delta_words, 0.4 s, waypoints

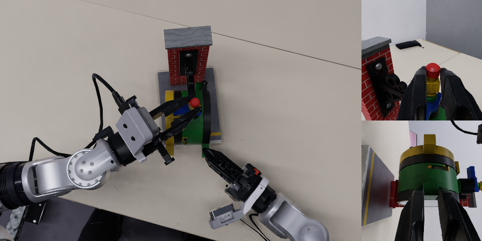R 47 752 99, -77 -3 64, 2 -100 -2, 14. L 15 637 156, 84 0 54, 54 1 -84, 14. Camera 848, 0 98 20, 100 0 0

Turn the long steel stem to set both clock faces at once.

R close 14 L left 2 up 1 away 3 tipnear 1 cw 23 close 14
